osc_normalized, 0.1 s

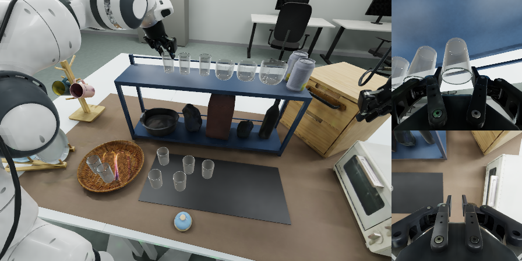R 438 -373 404, 26 2 -97, 5 -100 0, 22. L 700 289 425, 48 -15 -86, 29 96 -1, 52. Camera -36 26 700, 72 13 -68, 19 -98 2

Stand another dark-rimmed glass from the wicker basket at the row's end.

[0.000, 0.000, 0.000, 0.000, 0.000, 0.000, 0.50, 0.005, -0.002, -0.005, 0.000, 0.000, 0.000, 0.62]
